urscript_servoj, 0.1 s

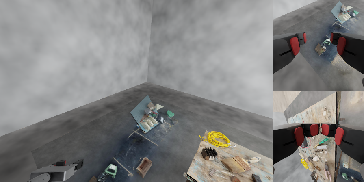R joints 49 -72 137 106 28 -51 -69, 187 -930 64, 38 -46 -80, -48 64 -60, 2. L joints -82 -95 102 -102 20 50 -19, 702 437 -8, 74 4 -67, 2 -100 -3, 106. Torso joints 542. Base. Camera 121 1 824, 92 -2 -40, 0 -100 3
servoj([0.8590, -1.2546, 2.3898, 1.8564, 0.4909, -0.8892, -1.1956]) # right
rq_move(251) # right
servoj([-1.4368, -1.6507, 1.7882, -1.7808, 0.3540, 0.8662, -0.3379]) # left
rq_move(0) # left
set_torso([0.542])
set_base([0.000, 0.000, 0.0000])

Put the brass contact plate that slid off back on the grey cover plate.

servoj([0.9089, -1.1740, 2.3576, 1.8447, 0.4573, -0.9965, -1.0818]) # right
rq_move(255) # right
set_base([0.000, 0.000, -0.0001])
